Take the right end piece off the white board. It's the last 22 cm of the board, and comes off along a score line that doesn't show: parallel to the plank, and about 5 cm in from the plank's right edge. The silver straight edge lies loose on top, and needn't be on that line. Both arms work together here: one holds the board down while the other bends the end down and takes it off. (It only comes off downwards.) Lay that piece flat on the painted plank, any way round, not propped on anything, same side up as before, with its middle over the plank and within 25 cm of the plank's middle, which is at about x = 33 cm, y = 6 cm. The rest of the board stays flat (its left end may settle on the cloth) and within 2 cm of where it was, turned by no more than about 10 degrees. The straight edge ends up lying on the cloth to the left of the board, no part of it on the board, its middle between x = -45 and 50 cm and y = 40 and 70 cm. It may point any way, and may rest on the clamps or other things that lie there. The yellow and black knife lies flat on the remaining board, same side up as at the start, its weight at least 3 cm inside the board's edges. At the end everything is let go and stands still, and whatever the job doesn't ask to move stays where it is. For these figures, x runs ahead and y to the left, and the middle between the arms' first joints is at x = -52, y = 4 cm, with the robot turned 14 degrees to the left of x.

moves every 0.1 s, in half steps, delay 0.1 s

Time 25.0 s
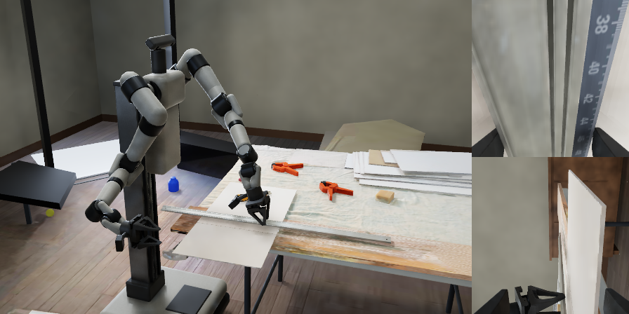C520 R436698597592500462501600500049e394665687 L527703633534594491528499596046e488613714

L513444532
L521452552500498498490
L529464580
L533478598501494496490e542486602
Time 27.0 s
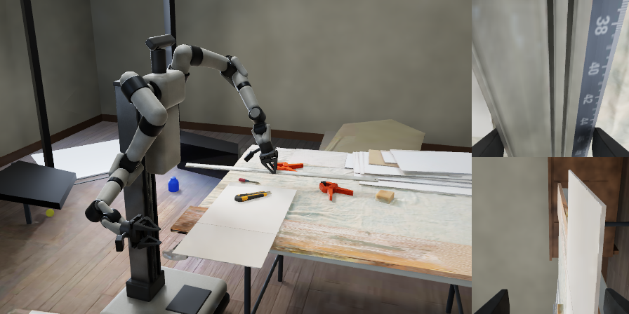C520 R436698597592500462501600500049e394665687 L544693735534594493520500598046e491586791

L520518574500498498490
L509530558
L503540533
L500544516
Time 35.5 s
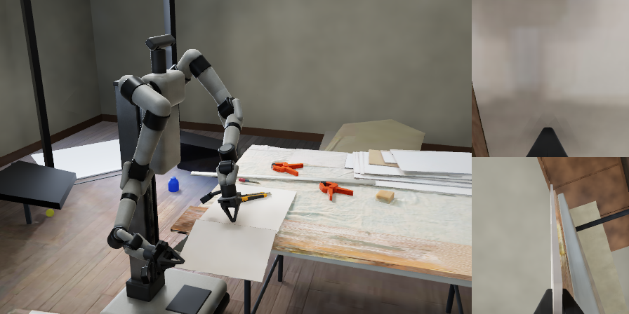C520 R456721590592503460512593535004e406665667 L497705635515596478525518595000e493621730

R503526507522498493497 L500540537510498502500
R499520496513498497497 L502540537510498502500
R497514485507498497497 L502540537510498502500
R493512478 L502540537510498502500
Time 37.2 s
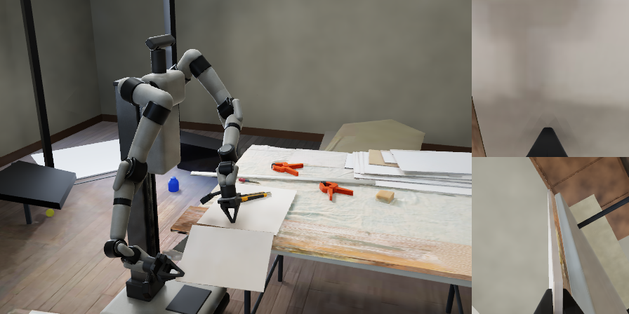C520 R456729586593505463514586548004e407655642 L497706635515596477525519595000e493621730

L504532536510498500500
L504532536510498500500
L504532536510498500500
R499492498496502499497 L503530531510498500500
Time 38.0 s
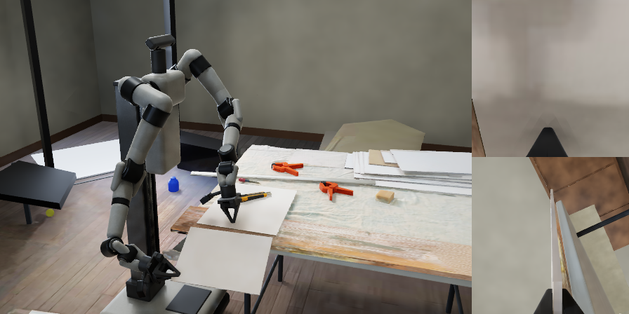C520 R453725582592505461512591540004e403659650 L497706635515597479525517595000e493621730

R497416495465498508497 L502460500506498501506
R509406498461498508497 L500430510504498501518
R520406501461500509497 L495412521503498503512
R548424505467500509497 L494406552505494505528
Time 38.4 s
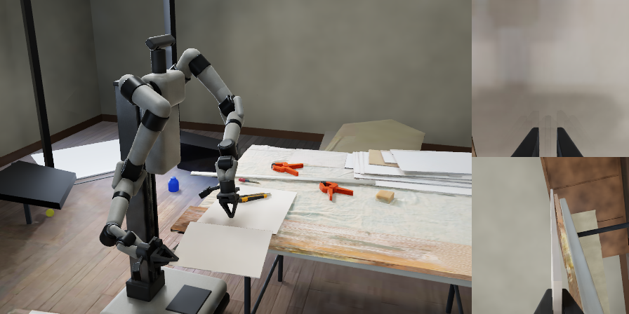C520 R453709580592502461505598517004e401664665 L495700639512598485524512596013e495618733

R567438505474500506497 L496414581508490508519
R597464508485498503497 L493422603510488509529
R620476505492498498497 L493426611512488509519
R634482504 L492430605512490509516
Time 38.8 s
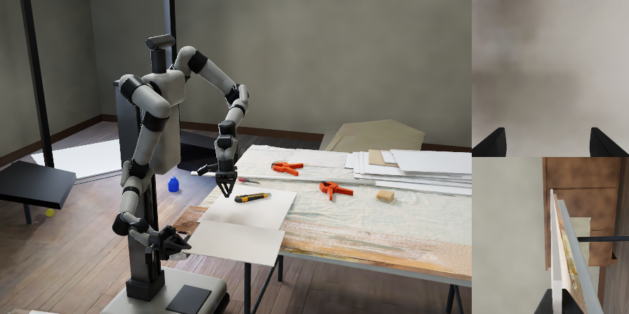C520 R466700580592502461498600501004e407666672 L492685656506599492518507598048e501609747

R637482503 L494434595510490509506
R637482501 L497448567507490506500
R637484503 L498460543503494503500e501452533
R634488504501498496497 L501476515e500464508
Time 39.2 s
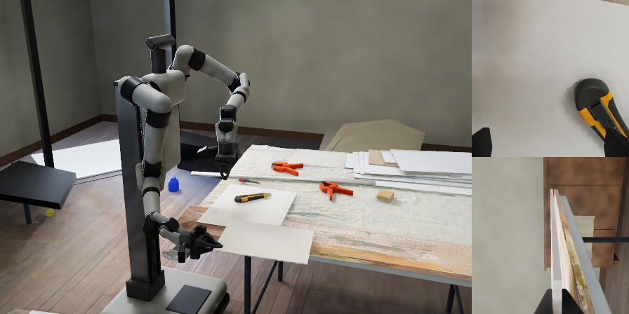C520 R492699581592501461499600499004e419665670 L490675674500600500511500599058e502601762

R631490503 L499482498
R626486504 L499488487
R624484506 L496490491
R613484508 L496490491
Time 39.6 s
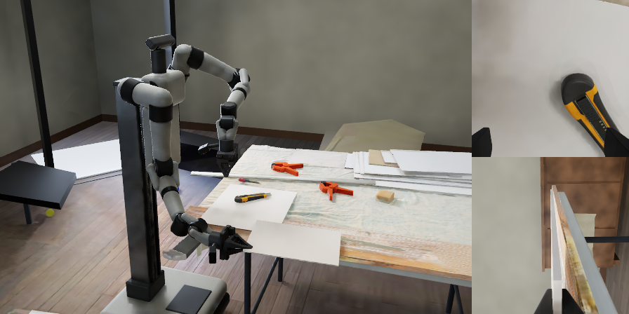C520 R518701582592502461498600501004e432661665 L491674676501600501511499599058e502597763

R607482508 L496490491
R589486506 L496492491
R577488505 L497494493e500486492
R551494500 L499496496e500484492
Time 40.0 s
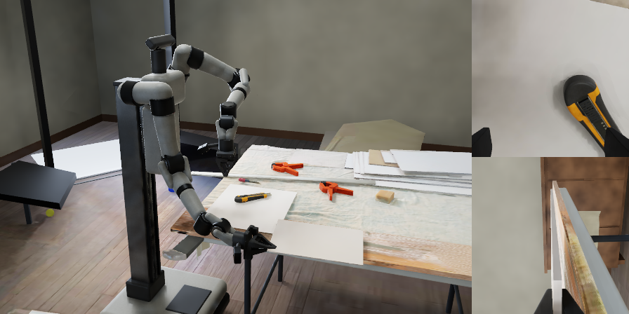C520 R534702584592502462499600502004e441655659 L490673675500600500511500599058e502596763

R534496494
R520498492
R514496493 L504502501
R510490492
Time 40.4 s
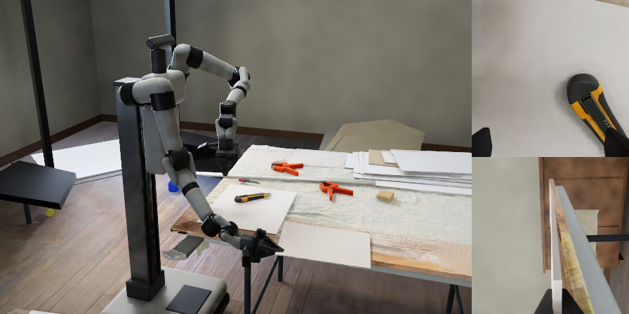C520 R539706585592502462499600502004e446649653 L490672675500600500511500599058e502595762

R508490494
R505488495
R505488497
R504492499
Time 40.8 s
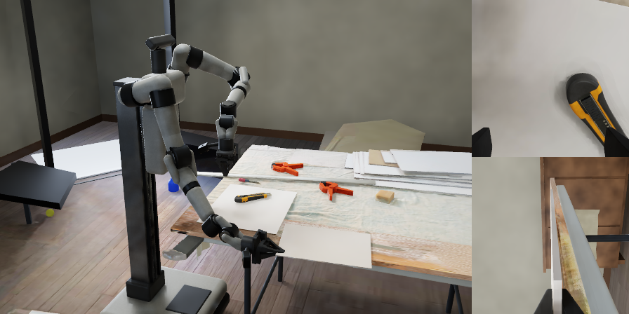C520 R539706584592501462499600501004e448646649 L490673675500600500511500599058e502595762

R506490499
R508488500
R506490499
R504494499
R503494497
R502494499
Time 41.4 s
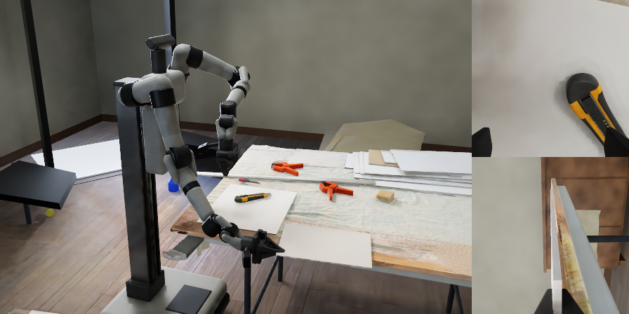C520 R540705584592501462500600501004e448646649 L490672675500600500511500599058e502595762

hold
R498504501
hold
hold
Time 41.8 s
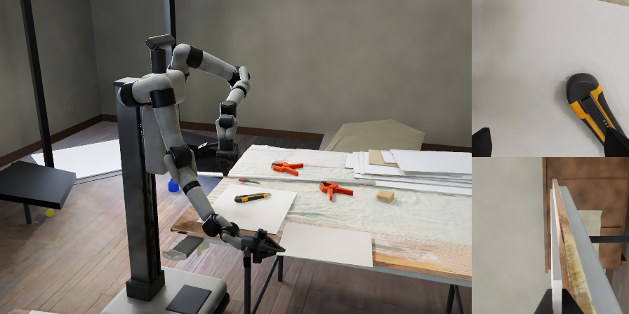C520 R540705584592500462500600501004e448646649 L490672675500600500511500599058e502595762

hold
hold
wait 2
R500500500500500502540
R500500500500500502540
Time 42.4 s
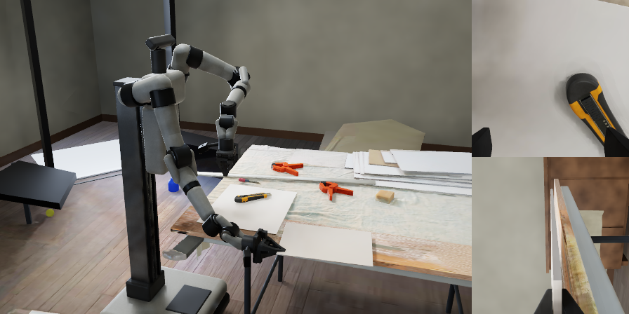C520 R540704583592500462501600500007e448645649 L490672675500600500511500599058e502595762

R498506501500500502537
R500512508501498502516
R499508506
Re497508505
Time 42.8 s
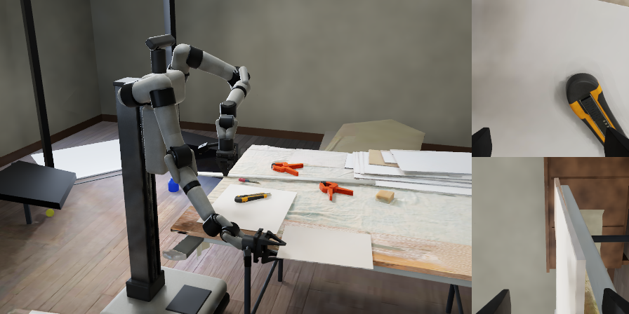C520 R541705584593500462501600501047e448645649 L490672675500600500511500599058e502595762

R497498495
R497510503
R499508504
R498504501
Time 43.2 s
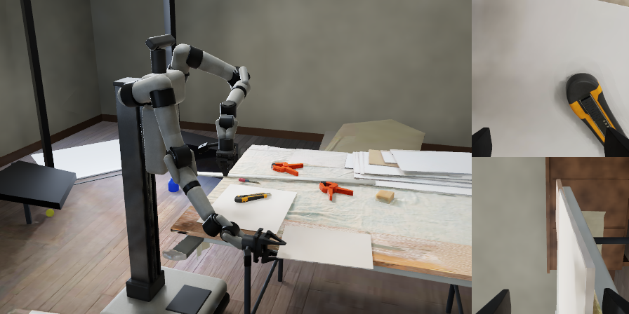C520 R540705584592500462500600500047e448646649 L490672675500600500511500599058e502595762

R501494494e499504504
R501494496
R488500497e491520522
R481506502
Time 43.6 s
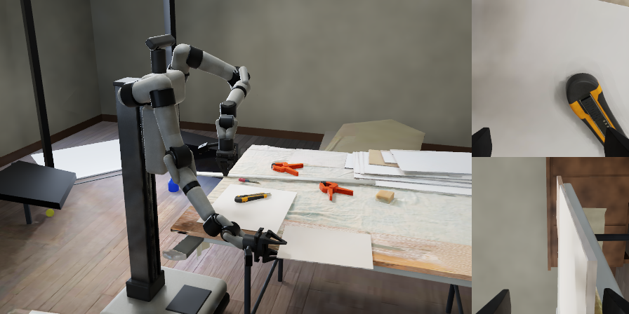C520 R540703583592499462501600499047e447646649 L490673675500600500511500599058e502595762

R474510523
R469514536504496501500
R444512522
R432516519
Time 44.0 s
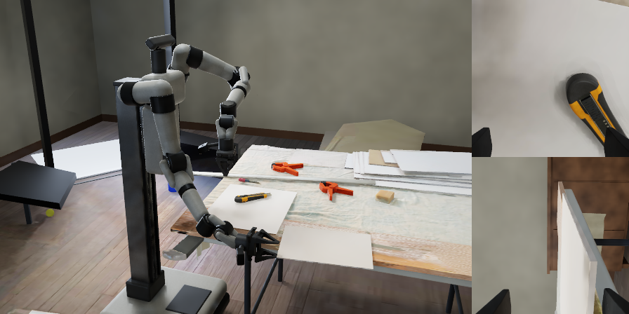C520 R531703583592499461500600498047e440655659 L490673675500600500511500599058e502595762

R425494512
R426480510
R432460503
R439452505
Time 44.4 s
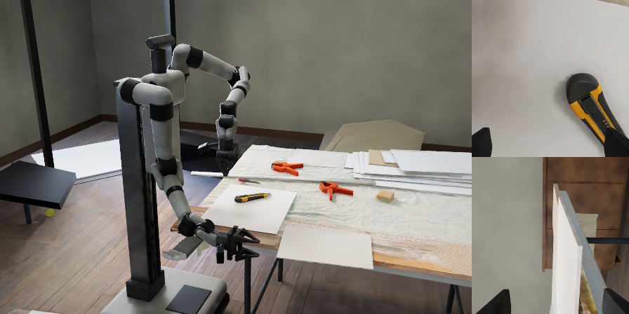C520 R515700582592501461498600498047e432662667 L490673675500600500511500599058e502595762

R461458508505498497500
R479468510
R499482512503498495500
R507490512501498494500
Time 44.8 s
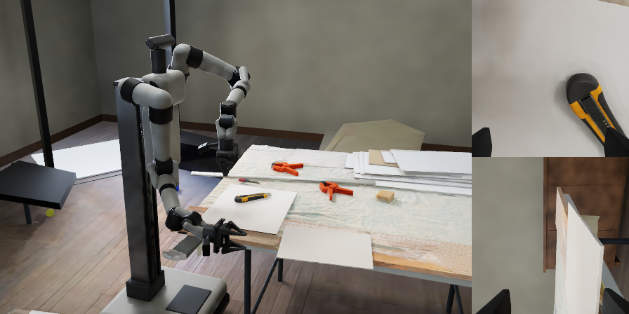C520 R508694582592501461498600499047e429663671 L490673675500600500511500599058e502595762

R510496510
R510496510
R512494511
R512494509
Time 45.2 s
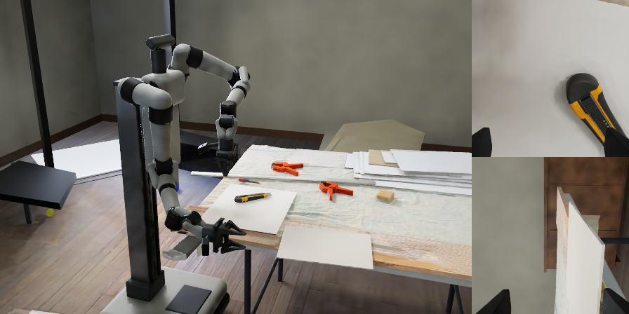C520 R507694582592502461498600499047e429664672 L490673675500600500511500599058e502595762

R508494508
R505494503
R503496503
hold
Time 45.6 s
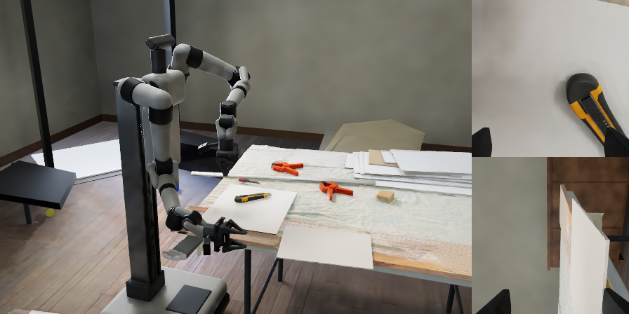C520 R508694583592501462499600499047e429664672 L490673675500600500511500599058e502595762

hold
hold
hold
hold
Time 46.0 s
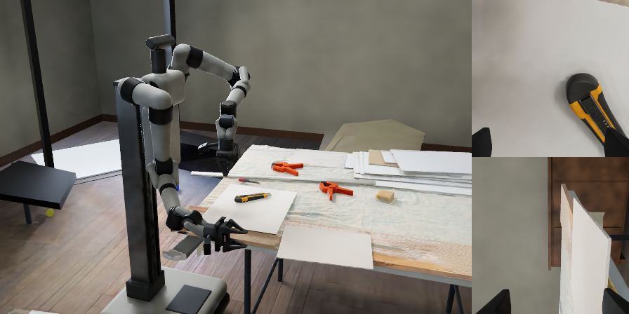C520 R509693583592500462499600500047e429664672 L490673675500600500511500599058e502595762

hold
hold
hold
hold
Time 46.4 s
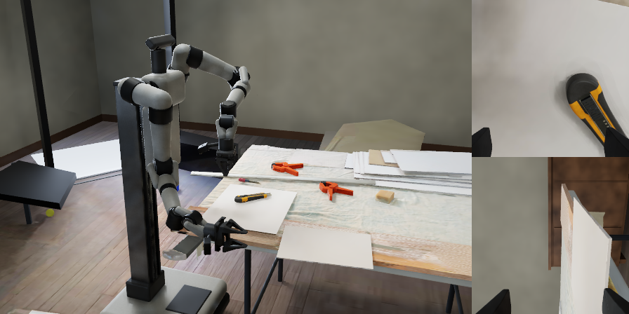C520 R509693583592500462499600499047e429664672 L490673675500600500511500599058e502595762

hold
hold
hold
hold
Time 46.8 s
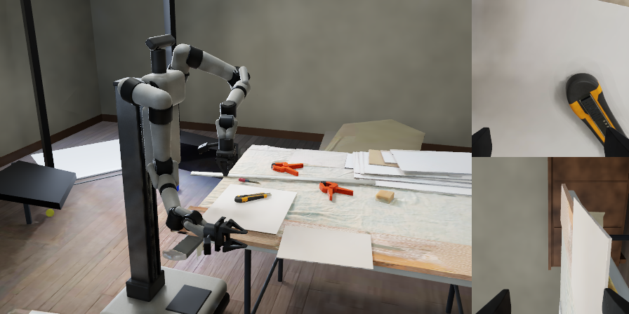C520 R509693583592500462499600499047e429664672 L490673675500600500511500599058e502595762

done
